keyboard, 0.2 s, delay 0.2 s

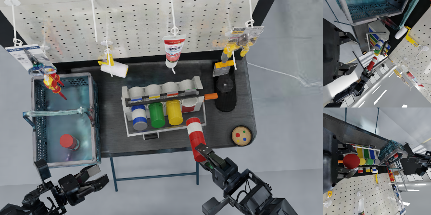R 113 1342 171, -66 36 66, -7 -91 42, 44. L -183 1365 111, 84 22 49, 48 -73 -49, 63. Camera 1603, 0 97 22, 100 0 0

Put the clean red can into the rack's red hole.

R> x44 L> d4 f4 w2 i7 j5
